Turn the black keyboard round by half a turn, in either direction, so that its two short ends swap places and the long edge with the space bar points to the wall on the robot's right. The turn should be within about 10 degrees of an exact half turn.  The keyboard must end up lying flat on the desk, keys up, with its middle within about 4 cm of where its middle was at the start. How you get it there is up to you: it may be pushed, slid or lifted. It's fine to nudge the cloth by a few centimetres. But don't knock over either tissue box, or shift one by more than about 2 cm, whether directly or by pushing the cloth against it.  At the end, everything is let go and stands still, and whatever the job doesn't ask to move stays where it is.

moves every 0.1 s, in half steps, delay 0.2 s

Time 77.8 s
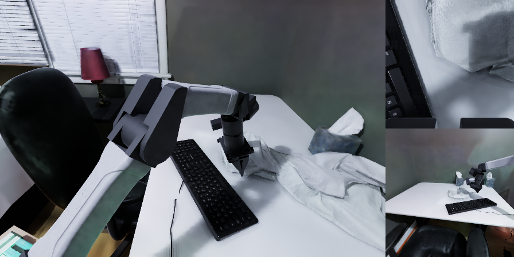C532 R543609359524596514595474515000

R549538464502486500500
R519558487497476508500
R487562506494478513500
R463566516494482519500
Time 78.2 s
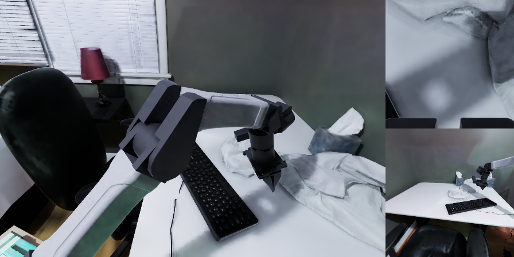C532 R561608345532594514593466513000

R455562514496488522500
R452554516498492522500
R451554513498494522500
R449554511496496524500
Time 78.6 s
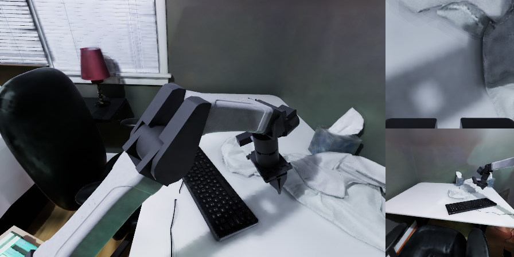C532 R564609345533593515591464520000

R451552511496496522500
R456544506496496520500
R464526497497500516500
R479508492498502510500
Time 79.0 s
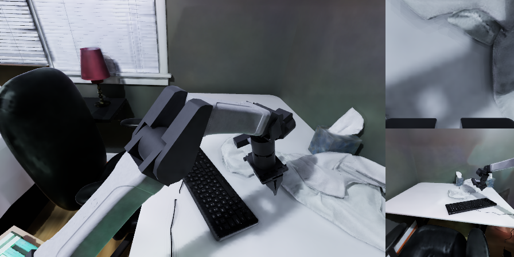C532 R561614347529594515592468523000

R494496491
R499494494
R503494494
R505492497
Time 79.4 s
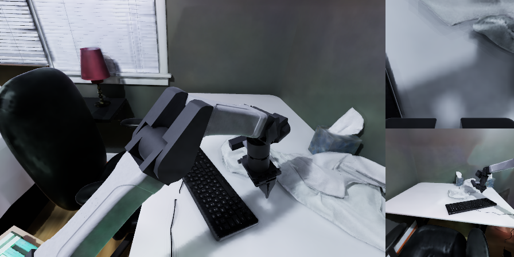C532 R557617347523596514594474524000

R507492497
R506492499
R506492499
R506492501
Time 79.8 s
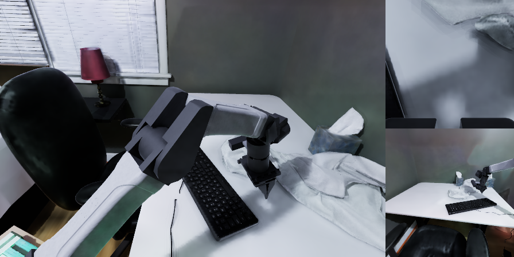C532 R557617347523596514594475523000

R506492501
R504492503
R504492503
R504492501
R506494501
R506494501
R504494503
R504466503502498498500
R504438503502494498500
R469440523505492497500
R433456545504490499500
R393476560504488501500
R374484587506486499500
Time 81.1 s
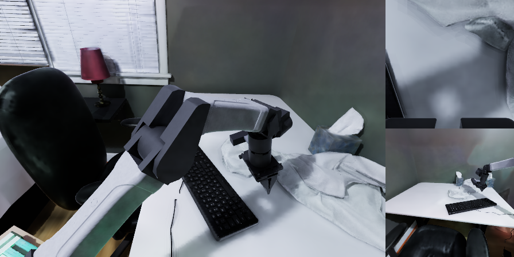C532 R556612347523596514594474523000

R368486598509488496500
R376484599512492492500
R381480596514496490500
R381478594514500488500
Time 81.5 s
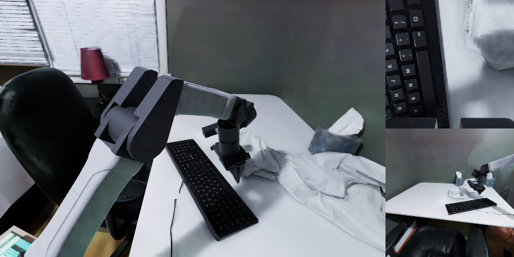C532 R534612359517597515592479533000

R379480594514500488500
R375480593512500490500
R376482591512500490500
R378482587512502492500
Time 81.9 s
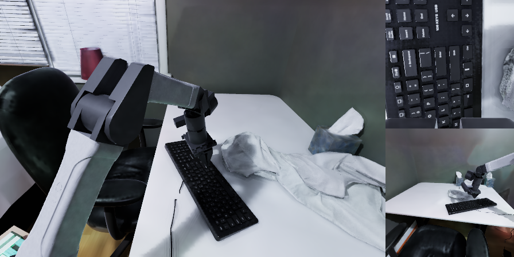C532 R512612374517597519590477537000

R384482587512502492500
R390482588512502492500
R396506581507502493500
R397538564501500496500
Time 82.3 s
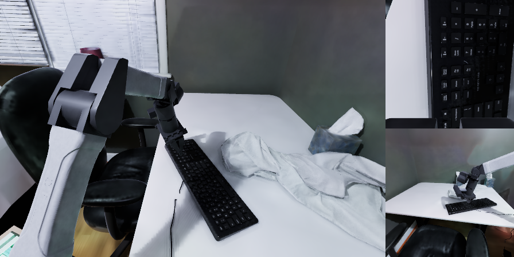C532 R490609388517595525588474540000

R427566531494500497500
R459574513492500497500
R491552504497502495500
R508536503499504494500
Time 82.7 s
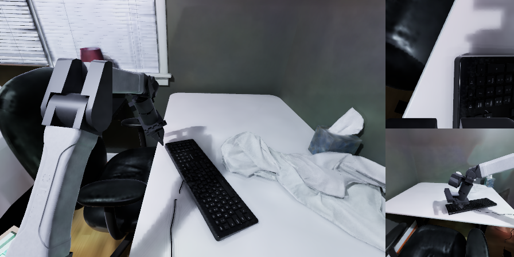C532 R473610399516594529586472543000

R510530502499504494500
R508530499
R509530498
R509530498
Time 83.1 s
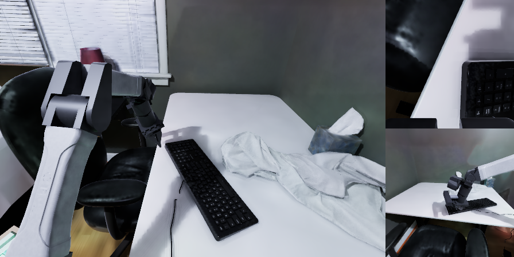C532 R471612400517594529586472543000

R507528497
R504522499
R502512498
hold
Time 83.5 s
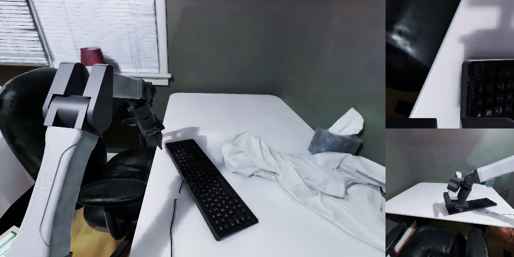C532 R472615399519594528586470542000

R500496502
R500494502
R500494500
R500494500
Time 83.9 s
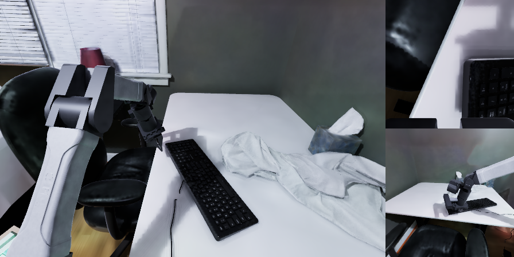C532 R473617399519594528586470542000

R500494500
R500494502
R500496500
R500494502
R500494500
R498494502
R498496502
R500496500
R500496500
R500496500
R498496502
R500500502
R502506502
R506512503
R506518503
R505524505502500502500
R507528505
R509534504
R508542501
R506548499499500504500
R507552497
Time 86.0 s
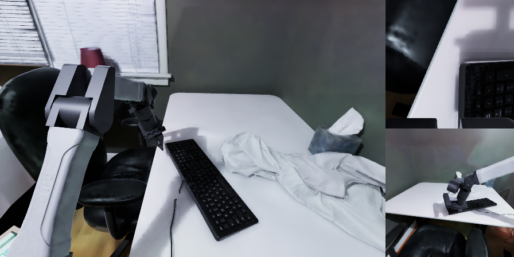C532 R473616401520593530586469540000

R505550495
R503550496
R500550498
R498554498
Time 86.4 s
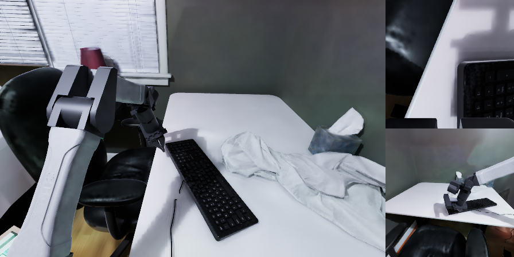C532 R474619401520593530586468539000

R499552496
R497552493495498503500
R497552493
R499548496
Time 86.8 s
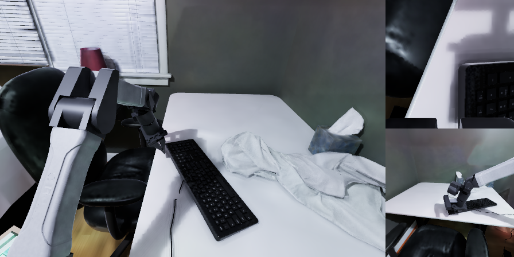C532 R475621401520593531586468539000

R497550495495498503500
R497552495495498503500
R497552493495498503500
R497548493495498503500
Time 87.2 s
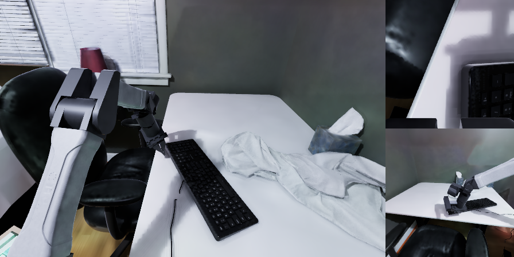C532 R475623401520593531586468539000

R497542493495498503500
R497538493495498503500
R497536493495498503500
R497536493495498503500
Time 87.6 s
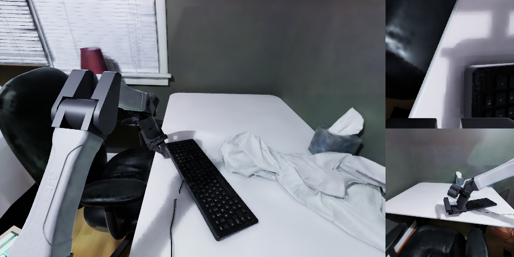C532 R475625401520593531586468539000

R498532491495498503500
R497522493
R500500500500500500500
hold
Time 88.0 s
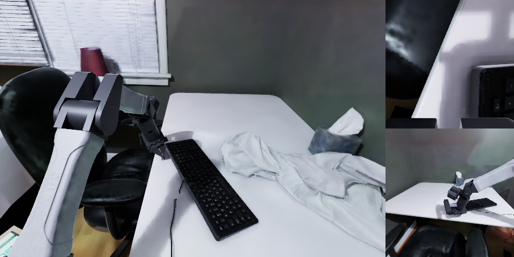C532 R475628401520593530586469540000

R500498500
R498496500
R498496498
R496494497
R496494497
R500494498
R504494499499498504500
R512494502501500504500
R521492506503502505500
R532492512505504505500
R543492518509506504500
R556492525512510500500
R562492530514510499500
R561494534517512497500
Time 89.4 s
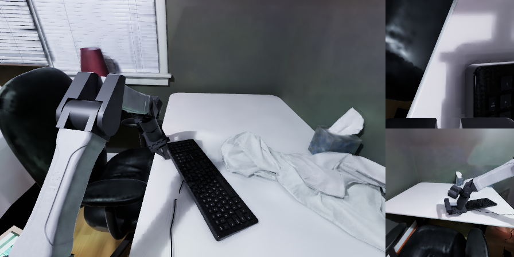C532 R477628401518594531588471538000

R563494536517512497500
R570494539520514493500
R582494541522516492500
R586494540524516492500
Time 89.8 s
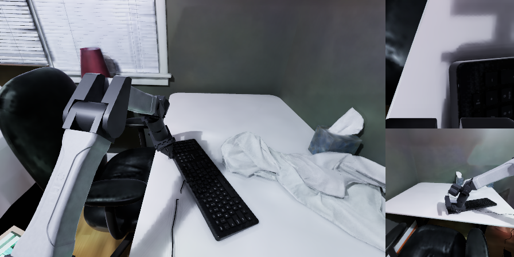C532 R481628403517593533590472533000

R588494541524518492500
R588494539524518490500
R590494539524518490500
R577494532520514489500
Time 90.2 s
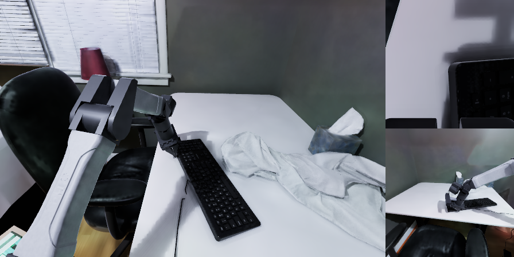C532 R486628405516591537592473527000

R566496528516512489500
R555496522512508488500
R549496519510508488500
R549496519508508487500
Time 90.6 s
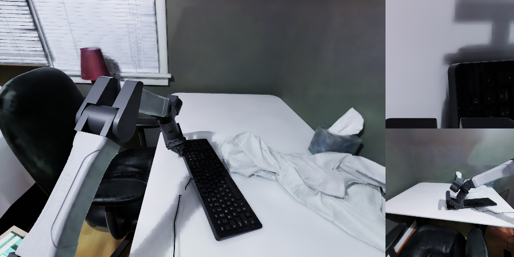C532 R490628407517589542594472522000

R549496519508508487500
R549496519508508487500
R548496517508508487500
R548496517508508487500
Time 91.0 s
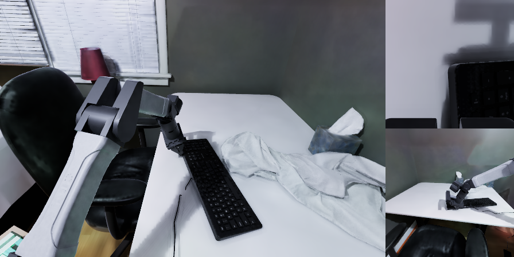C532 R490628407517589542594472522000

R548496517508506487500
R548496517508506487500
R548496517508508487500
R548496517508508487500
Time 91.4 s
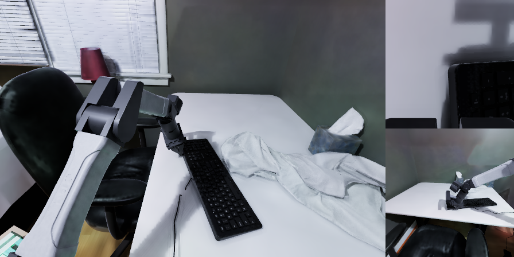C532 R491628407517589542594472521000

R548496517508506487500
R548496517508506487500
R548496517508508487500
R548496517508508487500
R546496517508506487500
